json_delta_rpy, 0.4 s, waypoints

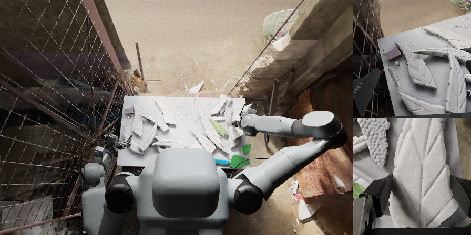R 390 -338 60, 20 -4 -98, -20 -98 0, 68. L 298 323 216, 78 -24 -58, -28 -96 2, 100. Camera 6 13 1389, 31 2 -95, 3 -100 -1

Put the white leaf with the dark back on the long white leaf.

{"right": {"position": {"x": 1.7, "y": -3.6, "z": -18.6}, "rotation": {"roll": 0.0, "pitch": -0.4, "yaw": -0.4}, "grip": 0.63}}
